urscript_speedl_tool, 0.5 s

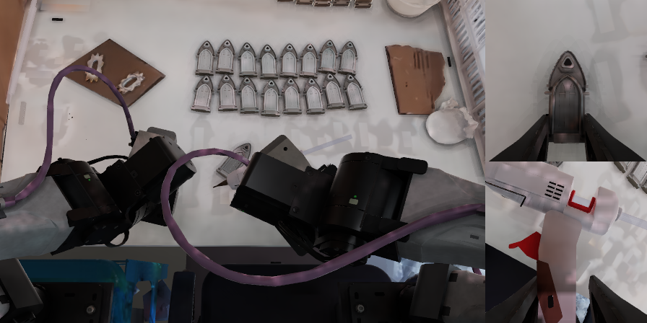R 116 546 153, 5 93 37, 76 -27 58, 41. L -111 621 196, 7 90 43, 98 2 -22, 29. Camera 663, 5 93 37, 100 -5 0

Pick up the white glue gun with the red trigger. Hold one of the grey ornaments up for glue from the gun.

speedl(in_tool([0.039, -0.108, 0.007, -0.14, -0.01, 0.11]), a=5) # right
rq_move(255) # right
speedl(in_tool([-0.001, -0.016, -0.008, -0.46, 0.05, 0.80]), a=5) # left
rq_move(255) # left
